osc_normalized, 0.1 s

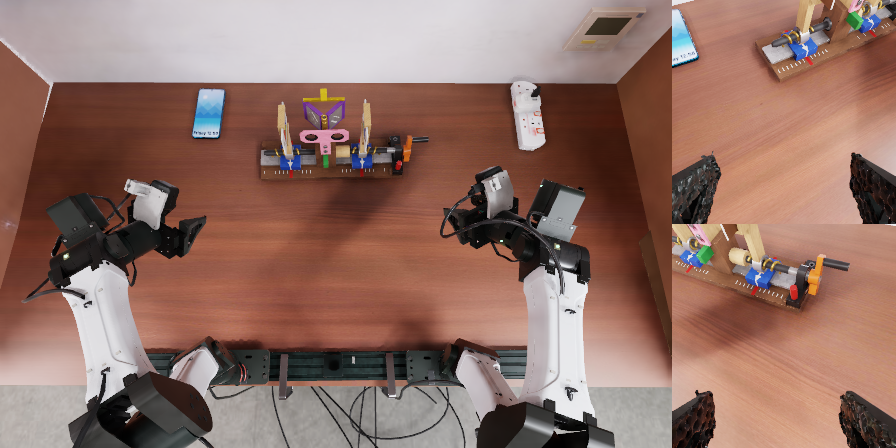R 304 -243 210, 62 42 -66, 46 -88 -13, 61. L 287 298 210, 64 -42 -64, -48 -87 9, 69. Camera 38 5 903, 31 0 -95, 0 -100 0

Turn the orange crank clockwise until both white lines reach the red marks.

[-0.003, 0.002, 0.002, -0.005, -0.004, 0.006, -0.40, 0.000, 0.000, 0.000, 0.000, 0.000, 0.000, -0.58]
